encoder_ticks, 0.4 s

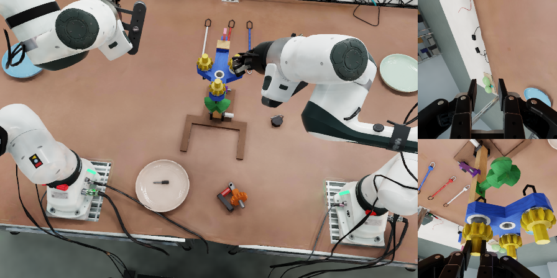R joints 52 -32 17 -137 -17 146 -142, 234 -26 490, 51 47 -72, -67 74 1, 17. L joints -46 -53 -4 -148 43 118 37, 350 321 502, 75 13 -65, -66 23 -72, 32. Camera -283 21 1153, 39 2 -92, 8 -100 1
2635,1688,2240,492,1851,3709,427,17,1529,1450,2003,360,2540,3389,2465,32

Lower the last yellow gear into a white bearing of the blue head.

2627,1691,2247,476,1846,3728,436,0,1529,1450,2003,360,2540,3389,2465,32
